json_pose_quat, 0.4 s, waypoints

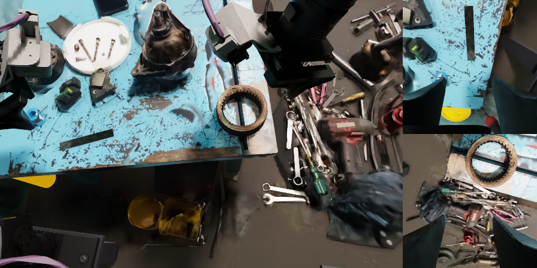R 303 -87 182, -18 33 -93, 90 43 -2, 59. L 224 318 158, 13 -40 -91, -94 -34 1, 57. Camera 54 -17 562, 35 10 -93, 12 -99 -6
{"right": {"position": [0.303, -0.087, 0.182], "rotation": [0.165, -0.524, -0.830, -0.093], "gripper": 0.059}, "left": {"position": [0.224, 0.318, 0.158], "rotation": [0.128, 0.800, -0.561, 0.171], "gripper": 0.057}}

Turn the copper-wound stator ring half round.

{"done": true}
